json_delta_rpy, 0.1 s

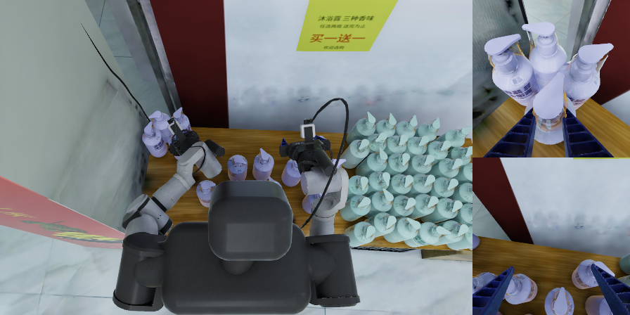R 438 -224 354, 79 12 -60, 15 -99 -1, 103. L 515 234 190, 61 49 -62, 62 -78 -1, 32. Camera -40 3 1474, 34 -1 -94, -1 -100 0

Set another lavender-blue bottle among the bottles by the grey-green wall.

{"left": {"position": {"x": 0.0, "y": 2.7, "z": -0.6}, "rotation": {"roll": -0.2, "pitch": -0.1, "yaw": 0.5}, "grip": 0.00}}
